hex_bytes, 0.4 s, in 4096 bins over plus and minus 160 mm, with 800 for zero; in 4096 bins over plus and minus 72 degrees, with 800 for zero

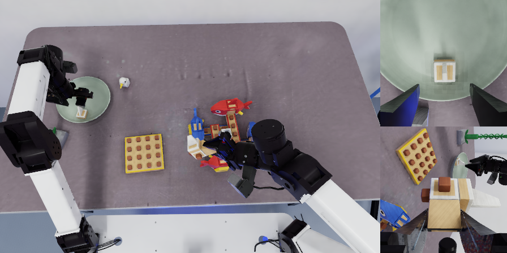R 57 635 223, -77 54 34, -50 -84 22, 31. L -387 788 429, 0 100 0, 99 0 -12, 55. Camera 866, 1 91 41, 100 -1 0

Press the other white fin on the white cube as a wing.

800800800800800800FFF8068048427FF7FE7FF5EE
